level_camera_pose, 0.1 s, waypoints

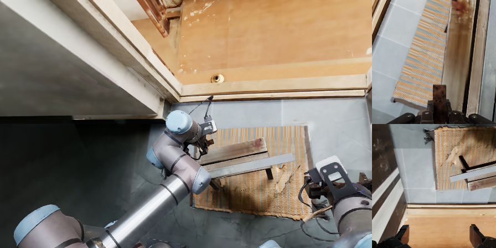R 134 693 65, 5 87 49, -99 -1 11, 88. L -275 1002 242, 0 100 -1, 26 -1 -97, 19. Camera 1380, -32 90 30, 94 34 0
R533673266505587549401499511088 L431751311500600499526499403019

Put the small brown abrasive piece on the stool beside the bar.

L461753308500600499519499402000
